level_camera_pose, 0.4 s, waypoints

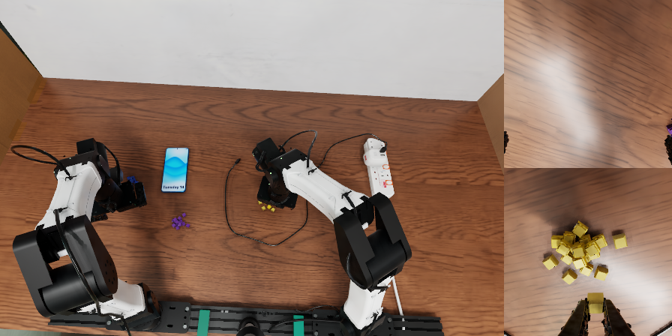R 81 828 318, -3 100 5, 96 4 -28, 7. L -326 798 278, 1 100 -1, 94 0 34, 94. Camera 884, 2 89 46, 100 -2 0
R520707330497600505596504472007 L418699320501600499594500534094

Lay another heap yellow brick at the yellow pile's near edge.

R517712326498600501593502462001 L418700320501600499594500534095
